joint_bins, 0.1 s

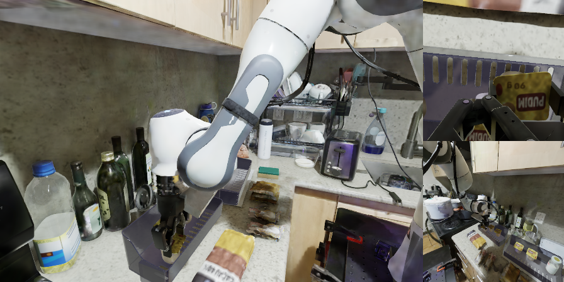R joints 16 29 7 -120 -8 149 17, 532 240 56, 1 0 -100, -20 98 0, 60. Camera 200 578 487, 52 -80 -31, -84 -55 1

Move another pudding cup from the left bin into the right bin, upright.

127 124 129 127 129 125 127 58
